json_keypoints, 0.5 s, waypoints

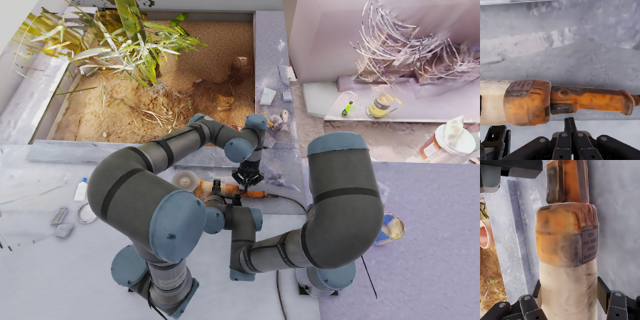R 312 81 42, 64 4 -77, -77 9 -63, 65. L 308 -40 82, -40 8 -91, -6 -100 -6, 2. Camera -91 -8 1026, 49 -1 -87, 2 -100 2
{"right": {"points": [235.2, 76.0, 134.2, 344.3, 77.3, 68.5, 278.8, 85.3, 14.9]}, "left": {"points": [355.2, -50.0, 192.1, 307.1, -50.9, 81.7, 308.3, -29.5, 83.1]}}

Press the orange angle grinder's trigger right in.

{"right": {"points": [235.4, 75.9, 134.1, 328.7, 79.1, 55.6, 294.7, 83.3, 27.8]}, "left": {"points": [355.3, -48.2, 184.3, 306.1, -49.1, 74.3, 307.3, -27.6, 75.7]}}
